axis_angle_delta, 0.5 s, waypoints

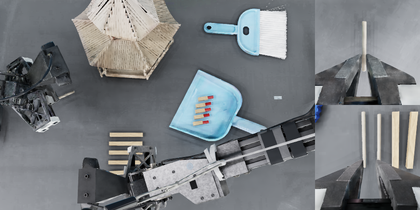R -133 49 47, 1 26 -96, 100 3 1, 13. L 59 233 46, 19 -29 -94, -88 -47 -3, 3. Camera -171 -8 809, 27 1 -96, 2 -100 -1

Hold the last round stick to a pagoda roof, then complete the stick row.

right position: 3.7 -14.1 7.0; rotation: -0.44 -0.06 0.89 5.5; gripper: 6.8
left position: 8.3 -1.2 8.7; rotation: -0.38 0.39 -0.84 3.9; gripper: 0.0
